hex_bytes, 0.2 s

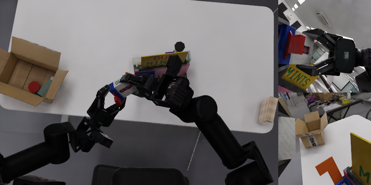R -38 1113 285, -74 62 26, 51 77 -38, 65. L -80 1131 264, 56 -23 79, 68 68 -28, 69. Camera 1420, 0 97 23, 100 0 0

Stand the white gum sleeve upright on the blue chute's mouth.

8008008007FD7FF808C7C7F97FD7FF8047FD806BC8
